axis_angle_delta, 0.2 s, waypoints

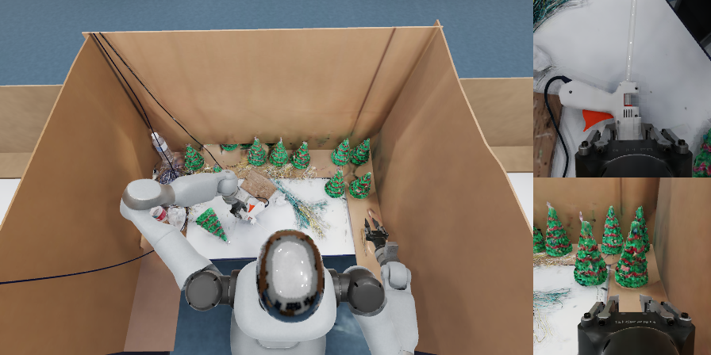R 328 -410 125, 89 2 -46, 1 -100 -1, 31. L 386 167 40, -11 -18 -98, -86 50 1, 37. Camera -93 37 1354, 46 1 -89, -1 -100 -2

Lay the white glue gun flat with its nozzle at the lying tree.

right position: 0.0 0.0 0.0; gripper: 3.2
left position: -2.6 0.2 0.0; rotation: -0.05 -0.01 1.00 9.4; gripper: 0.0
